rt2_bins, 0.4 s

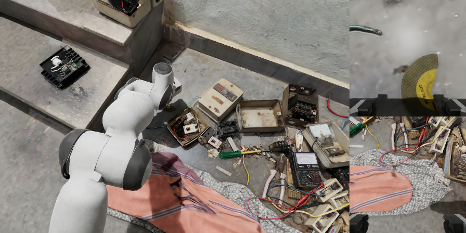R 336 -255 329, 2 -1 -100, 1 -100 1, 78. L 681 413 44, -3 3 -100, 93 -38 -4, 68. Camera 263 118 1000, 37 20 -91, 50 -87 1

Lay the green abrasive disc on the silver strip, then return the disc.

0 128 128 128 128 128 128 0 128 128 128 128 129 128 28
